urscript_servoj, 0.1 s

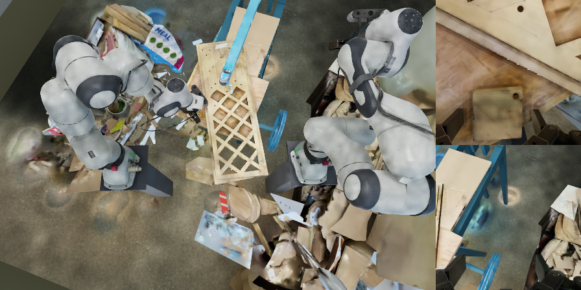R joints -6 -63 -7 -163 -2 126 -10, 349 -531 388, 47 0 -89, 1 -100 0, 88. L joints -56 16 -1 -154 2 175 -2, 239 114 12, 5 -10 -99, -83 -55 1, 88. Camera -299 -22 1222, 29 0 -96, -2 -100 -1
servoj([-0.0979, -1.1014, -0.1221, -2.8404, -0.0271, 2.2074, -0.1737]) # right
rq_move(0) # right
servoj([-0.9706, 0.2776, -0.0136, -2.6869, 0.0296, 3.0619, -0.0290]) # left
rq_move(0) # left

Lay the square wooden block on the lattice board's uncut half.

servoj([-0.9680, 0.2742, -0.0159, -2.6908, 0.0284, 3.0569, -0.0273]) # left
